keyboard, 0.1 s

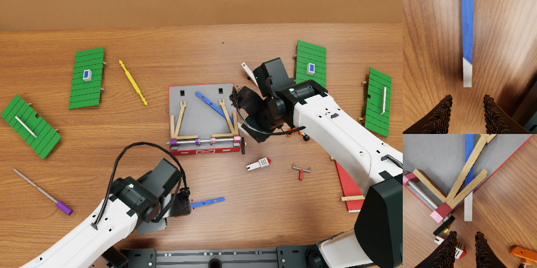R 134 677 273, -20 97 16, 66 1 76, 18. L -127 734 54, -3 100 -1, 21 0 -98, 33. Camera 789, 0 94 35, 100 0 0

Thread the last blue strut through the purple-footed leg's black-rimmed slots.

R> x1 L> d1 f5 w1
